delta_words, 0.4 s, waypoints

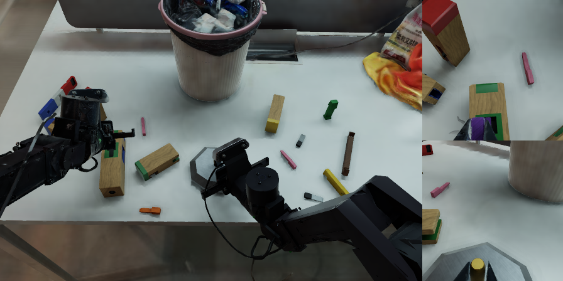R 30 647 413, -48 27 83, 86 0 50, 11. L -240 594 448, -8 68 73, 99 -1 12, 9. Camera 716, 2 81 58, 100 -2 0

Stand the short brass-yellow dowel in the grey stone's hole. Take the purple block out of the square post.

R tipaway 0 close 11 L left 44 down 44 near 90 tipnear 2 cw 15 tipleft 1 close 9
